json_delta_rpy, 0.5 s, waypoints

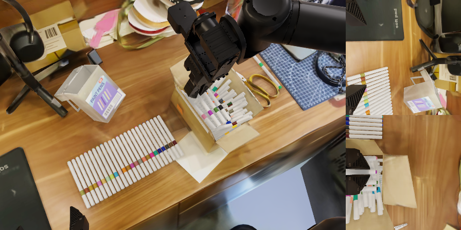R 474 -205 106, 17 0 -99, 0 -100 0, 9. L 367 224 110, 78 -14 -61, -16 -99 2, 100. Camera 163 45 768, 38 -22 -90, -50 -86 0

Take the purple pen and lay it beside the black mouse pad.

{"right": {"position": {"x": 1.4, "y": 18.1, "z": 68.5}, "rotation": {"roll": -0.2, "pitch": 0.2, "yaw": -0.6}, "grip": 0.00}, "left": {"position": {"x": 17.5, "y": -70.4, "z": 33.9}, "rotation": {"roll": -5.2, "pitch": 4.4, "yaw": -0.1}, "grip": 0.52}}
